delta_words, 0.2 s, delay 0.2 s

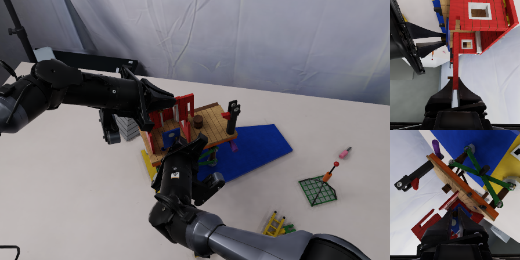R -34 556 387, 0 36 93, -64 71 -28, 12. L -57 447 420, 80 50 32, -37 0 93, 5. Camera 734, 0 79 61, 100 0 0

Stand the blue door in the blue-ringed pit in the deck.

R left 6 down 9 away 11 tipleft 1 close 12 L right 0 close 5
